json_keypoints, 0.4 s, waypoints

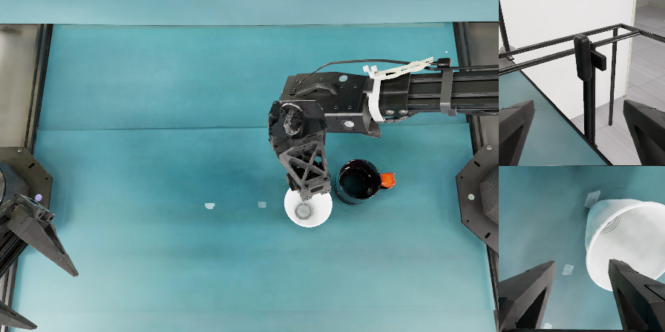R 29 -75 91, -26 -9 -96, -91 -32 28, 36. L -163 234 294, -57 -82 -4, -82 57 -1, 65. Camera -160 -2 810, 28 1 -96, 0 -100 -1
{"right": {"points": [60.5, -64.6, 205.9, 54.3, -66.0, 82.9, 4.0, -84.0, 98.2]}, "left": {"points": [-94.9, 332.9, 297.8, -198.3, 258.7, 293.3, -128.1, 210.0, 293.9]}}

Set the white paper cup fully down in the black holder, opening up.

{"right": {"points": [55.6, -66.7, 197.6, 49.1, -70.8, 74.6, -1.3, -89.1, 90.6]}, "left": {"points": [-94.9, 332.9, 297.7, -198.3, 258.7, 293.2, -128.1, 210.0, 293.7]}}
